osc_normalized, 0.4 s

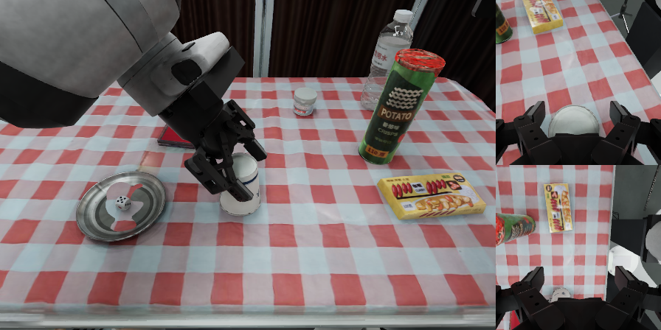R 321 -253 303, -5 -2 -100, -100 -2 5, 85. L 363 -40 75, -20 -63 -75, -96 29 1, 78. Camera 90 -23 377, 69 -2 -72, -2 -100 2

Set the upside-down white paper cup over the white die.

[0.000, 0.000, 0.000, 0.000, 0.000, 0.000, -1.00, -0.008, -0.020, -0.027, 0.000, 0.000, 0.000, -0.84]
